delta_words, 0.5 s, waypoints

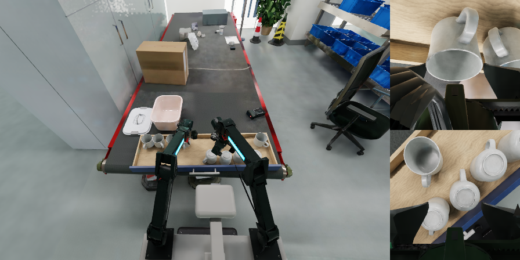R 159 791 526, 17 97 19, 74 0 -67, 88. L -98 864 645, -12 85 51, -97 0 -23, 85. Camera 959, -2 77 64, 100 3 0

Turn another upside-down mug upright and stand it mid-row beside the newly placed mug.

R left 31 down 18 tipaway 0 open 1 L left 7 up 82 near 50 tipnear 12 ccw 10 tipright 30 open 1
